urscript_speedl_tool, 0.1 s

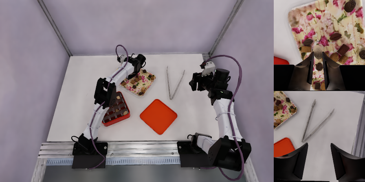R 327 746 491, -23 51 83, 96 0 27, 61. L -83 894 637, -42 78 46, 75 2 66, 23. Camera 966, -2 87 50, 100 2 0

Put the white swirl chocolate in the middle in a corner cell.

speedl(in_tool([0.000, 0.000, 0.000, 0.00, 0.00, 0.00]), a=5) # right
rq_move(96) # right
speedl(in_tool([-0.140, -0.219, -0.102, -0.42, -0.28, 0.82]), a=5) # left
rq_move(211) # left
